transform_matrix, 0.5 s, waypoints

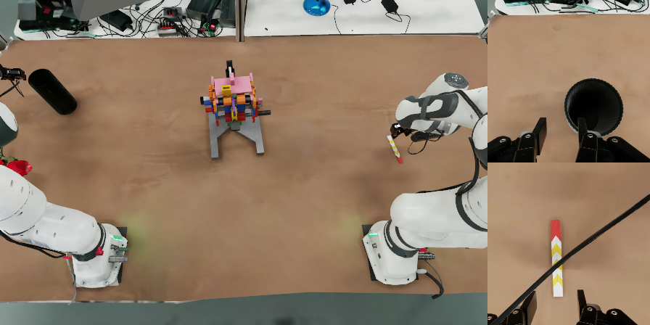R 400 -621 84, 0 0 -100, -22 98 0, 50. L 568 832 249, 50 1 -87, 2 -100 0, 35. Camera -177 3 1172, 39 0 -92, -1 -100 0
right matrix: -0.975 -0.221 0.003 0.400 -0.221 0.975 0.003 -0.621 -0.004 0.003 -1.000 0.084; gripper: 0.050
left matrix: 0.869 0.019 0.495 0.568 0.016 -1.000 0.011 0.832 0.495 -0.002 -0.869 0.249; gripper: 0.035

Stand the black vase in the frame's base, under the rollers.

right matrix: -0.976 -0.220 0.004 0.401 -0.220 0.976 0.003 -0.621 -0.004 0.002 -1.000 0.084
left matrix: 0.867 0.027 0.498 0.602 0.021 -1.000 0.016 0.831 0.498 -0.004 -0.867 0.188; gripper: 0.036
